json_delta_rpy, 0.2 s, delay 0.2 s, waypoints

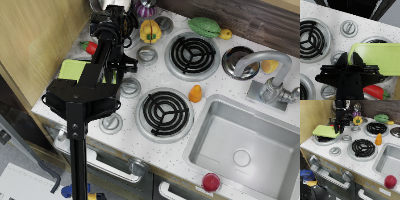R 327 126 55, -43 -15 -89, -32 95 0, 11. Camera -5 -132 850, 37 19 -91, 45 -89 0

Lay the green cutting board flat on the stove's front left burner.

{"arm": {"position": {"x": -2.3, "y": 4.3, "z": -5.3}, "rotation": {"roll": 0.2, "pitch": 0.2, "yaw": 0.8}, "grip": 0.00}}
